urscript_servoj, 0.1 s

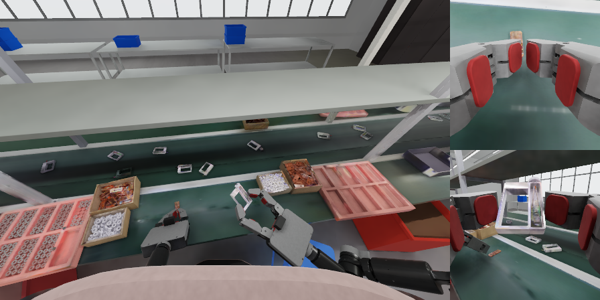R joints -95 56 -164 69 -153 -65 -12, 347 -69 256, 60 78 16, 80 -60 -2, 33. L joints -45 -111 148 -96 90 65 -74, 368 230 51, 70 13 -70, 20 -98 2, 16. Torso joints 138. Base. Camera 80 2 813, 68 -1 -73, 0 -100 1
servoj([-1.6537, 0.9857, -2.8693, 1.2107, -2.6665, -1.1372, -0.2139]) # right
rq_move(176) # right
servoj([-0.7884, -1.9412, 2.5900, -1.6734, 1.5674, 1.1421, -1.2980]) # left
rq_move(217) # left
set_torso([0.138])
set_base([0.000, 0.000, 0.0000])

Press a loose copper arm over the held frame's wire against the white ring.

rq_move(198) # right
servoj([-0.7960, -1.9439, 2.5808, -1.6585, 1.5640, 1.1410, -1.3023]) # left
set_base([0.000, 0.000, 0.0002])
